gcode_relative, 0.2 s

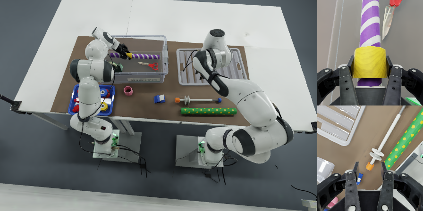R 373 -235 286, 0 1 -100, -83 -55 0, 45. L 685 303 50, 4 -62 -79, -99 -11 3, 54. Camera -240 -4 1171, 39 2 -92, 7 -100 1

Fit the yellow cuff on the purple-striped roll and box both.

T1 G91 G1 X-0.6 Y-0.1 Z-1.4 A0.0 B0.0 C0.0 S44.5
T2 G91 G1 X-0.3 Y0.2 Z-2.4 A0.1 B-0.1 C-0.3 S14.7
